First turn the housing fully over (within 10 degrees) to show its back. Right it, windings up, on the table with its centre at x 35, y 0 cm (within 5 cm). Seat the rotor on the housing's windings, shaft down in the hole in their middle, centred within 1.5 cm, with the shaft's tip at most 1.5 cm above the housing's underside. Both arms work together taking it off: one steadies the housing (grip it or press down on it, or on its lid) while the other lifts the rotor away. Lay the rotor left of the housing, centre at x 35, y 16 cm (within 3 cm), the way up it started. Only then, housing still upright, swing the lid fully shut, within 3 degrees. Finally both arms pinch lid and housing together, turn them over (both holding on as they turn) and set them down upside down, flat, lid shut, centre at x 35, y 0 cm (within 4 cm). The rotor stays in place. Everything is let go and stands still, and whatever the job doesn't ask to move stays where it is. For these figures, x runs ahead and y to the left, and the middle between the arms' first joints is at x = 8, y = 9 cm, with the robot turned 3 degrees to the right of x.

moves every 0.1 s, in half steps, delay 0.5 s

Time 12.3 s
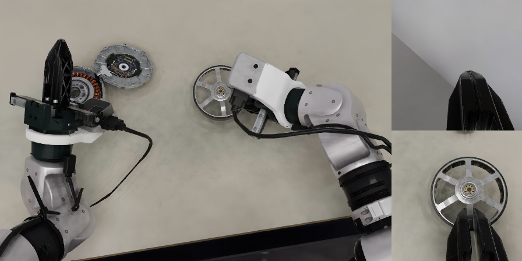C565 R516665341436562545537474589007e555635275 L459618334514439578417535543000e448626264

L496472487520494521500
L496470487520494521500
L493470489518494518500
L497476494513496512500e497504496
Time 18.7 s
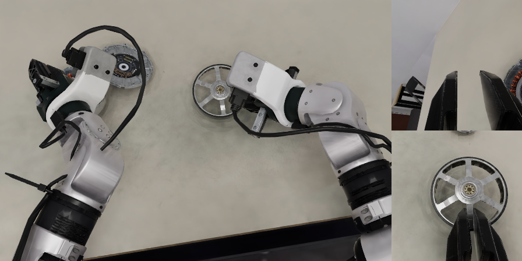C565 R516665341435561545537474589007e555635275 L444652345447526581558581513022e459634265

L491508505498496453500
L493508505500496454500
L494508503500496454500
L494498503502498468500
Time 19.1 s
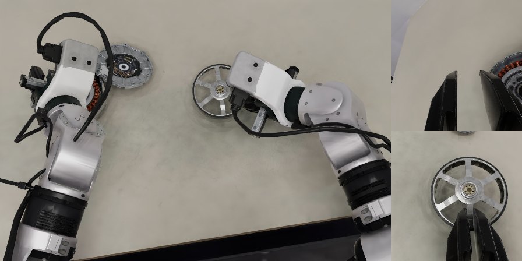C565 R516665341435561545537474589007e555635275 L443657346455543578578562511022e458632266

L496494503502498472500
L498496504502498470500
L496498503502496470500
L496498503502496470500
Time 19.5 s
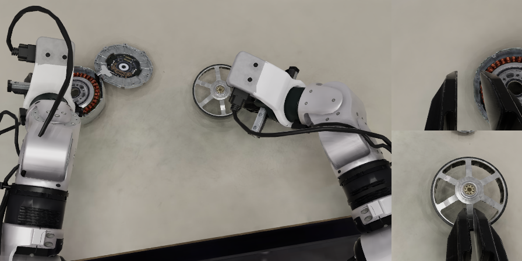C565 R516665341435561545537474589007e555635275 L443661345467557575592539511022e457631266

L498498502502498468500
L496496501502498470500
L498490504504498480500
L499486506505498491500
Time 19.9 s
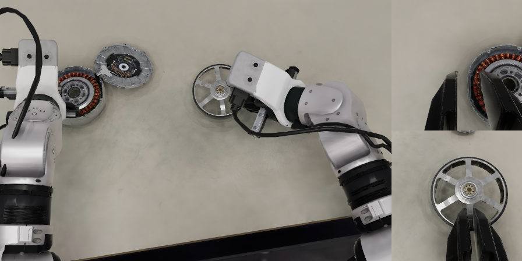C565 R516665341435561545537474589007e555635275 L443663344477563574597521512022e456630266

L497482508
L497484506
L497486506
L495486505
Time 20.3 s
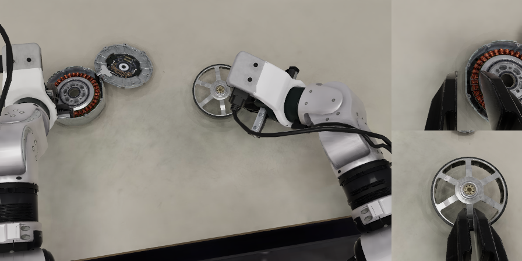C565 R516665341435561545537474589007e555635275 L443666343487567573599504513022e454629266

L497488506
L495486505
L495488505
L495488505
L495488505
L497486506
L497484506
L495486505
L497486506
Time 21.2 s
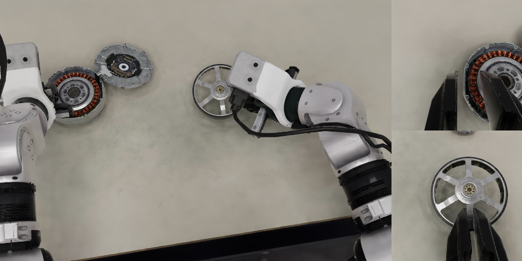C565 R516665341435561545537474589007e555635275 L443665344489567574599501514022e454629266

L497486506
L495486505
L497486506
L497486506
L495486505
L497486506
L497486506
L495486505
L497486506
L497486506
L495486505
L497486506
L497486506
L495486505
L497486506
L497486506
L495486505
L497486506
L497486506
L495486505
L497486506
L497486506
L495486505
L497486506
L497486506
L495486505
L497486506
L497486506
L495486505
L497486506
L497486506
L493502507
L491516509
L491520509
L495514509
L499504510
L499504508
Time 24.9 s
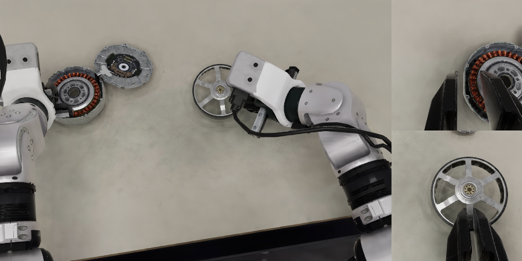C565 R516665341435561545537474589007e555635275 L443665344489567574599501514022e454629266

L501502504
hold
L502502498496502501478
L502502498496502501478
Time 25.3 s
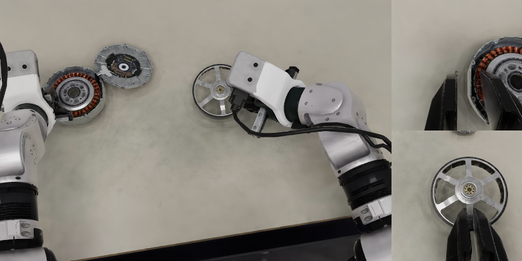C565 R516665341435561545537474589007e555635275 L442670344489566574599500515022e455629267

L500502498496500503490
hold
hold
hold
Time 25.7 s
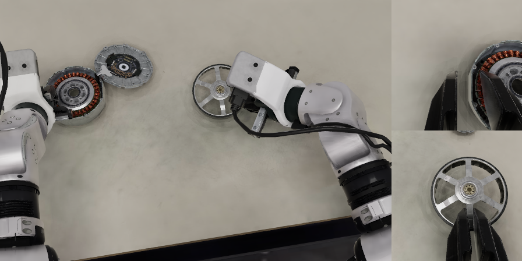C565 R516665341435561545537474589007e555635275 L442670345489565575599499514016e455628267

L500482500
L500462500
L503442490
L506420487
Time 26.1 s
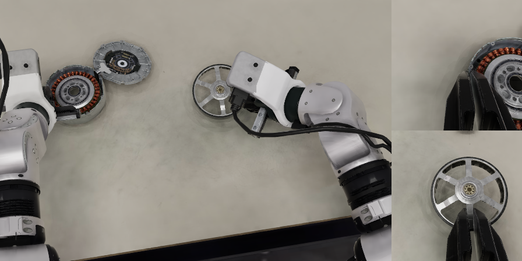C565 R516665341435561545537474589007e555635275 L443670345490565575599500514003e455628267

L515406478512502498498
L524402471515502496498
L516426482515502496498
L508446501512502498498
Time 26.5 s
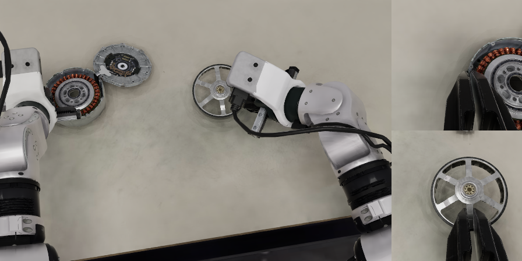C565 R516665341435561545537474589007e555635275 L442669343488569571599503514003e455628267

L500462512512500498498
L498468514512500498498
L498466516512500498498
L498468516512500498498
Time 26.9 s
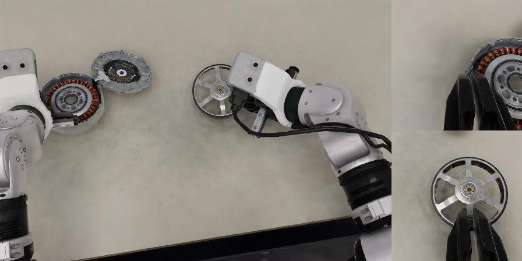C565 R516665341435561545537474589007e555635275 L444661336487570570599504515003e452631263

L498468516512500498498
L498468516512500498498
L498468516512500498498
L498468516512500498498
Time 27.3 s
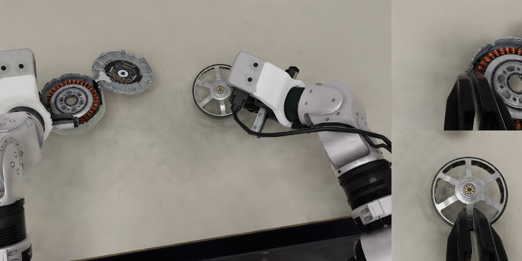C565 R516665341435561545537474589007e555635275 L445659335488570570599503514003e452632263

L498468516512500498498
L498472514510500499498
L499480510508500499498
L499490504
L502492502
L500494502
hold
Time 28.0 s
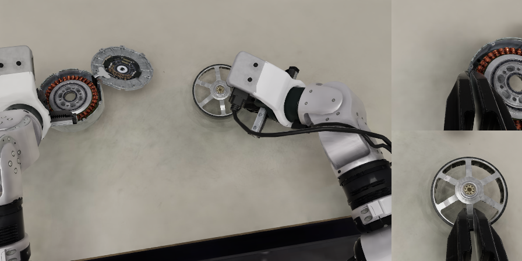C565 R516665341435561545537474589007e555635275 L445657336488569572599502514003e452631263

hold
hold
L495476507508500515498
L492454515514500530498
